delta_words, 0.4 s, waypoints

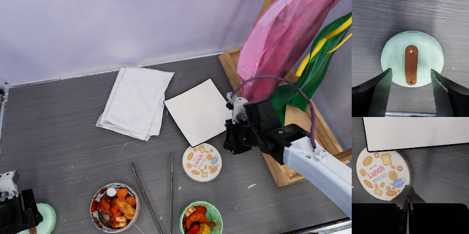R 167 693 232, -40 84 36, 89 26 38, 0. L -428 722 13, -7 96 29, 96 -1 27, 57. Camera 769, 0 90 43, 100 0 0

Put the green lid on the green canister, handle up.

L right 1 down 9 away 2 tipaway 0 open 1
